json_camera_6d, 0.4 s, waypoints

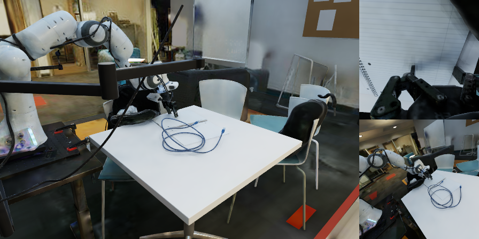R -39 -25 1493, 29 87 39, -51 -20 83, 79. Camera 534, -1 -93 -37
{"arm": {"position": [-0.039, -0.025, 1.493], "rotation": [-0.806, 0.446, -0.389, -0.514, -0.200, 0.834], "gripper": 0.079}}

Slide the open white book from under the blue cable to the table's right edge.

{"arm": {"position": [-0.060, 0.001, 1.449], "rotation": [-0.776, 0.443, -0.449, -0.562, -0.160, 0.812], "gripper": 0.079}}
